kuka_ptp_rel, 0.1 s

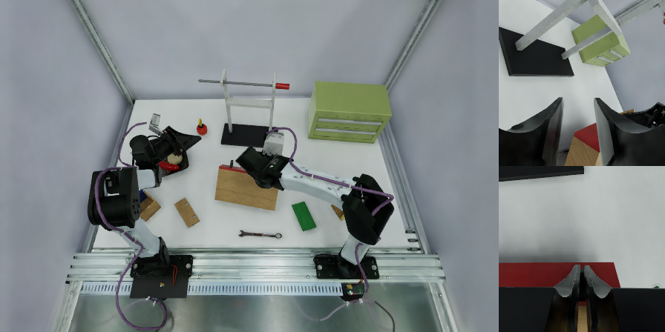R joints 52 99 73 -39 43 54, 309 -55 127, 75 -16 -65, -20 -98 1, 7. L joints 7 98 38 57 50 -53, 407 211 175, 74 -68 -2, -38 -43 82, 36. Camera -174 2 951, 51 1 -86, 1 -100 -1

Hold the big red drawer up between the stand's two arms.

R: PTP_REL {A1 0.38, A2 -0.54, A3 0.33, A4 -0.25, A5 1.09, A6 -0.34}
R: GRIP(0.0)
L: GRIP(34.3)
